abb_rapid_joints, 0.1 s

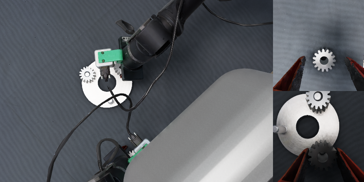R joints 14 149 -57 -43 -76 42, 365 -75 48, 21 27 -94, 78 -62 0, 42. L joints 5 144 -34 51 85 -13, 175 76 40, 0 -35 -94, -100 3 -1, 65. Camera 198 42 921, 11 -11 -99, -70 -71 0
T_ROB_R: MoveAbsJ [13.7,148.7,-56.7,-42.5,-76.1,41.9], vmax, fine, tool0;
T_ROB_R: g_MoveTo 41.9;
T_ROB_L: MoveAbsJ [4.6,144.0,-33.8,51.1,84.6,-12.8], vmax, fine, tool0;
T_ROB_L: g_MoveTo 64.7;

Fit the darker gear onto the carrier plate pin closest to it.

T_ROB_R: MoveAbsJ [12.6,148.8,-57.6,-43.2,-75.5,41.3], vmax, fine, tool0;
T_ROB_R: g_MoveTo 0.0;
T_ROB_L: MoveAbsJ [5.5,143.7,-34.9,51.9,83.8,-11.7], vmax, fine, tool0;
T_ROB_L: g_MoveTo 65.5;
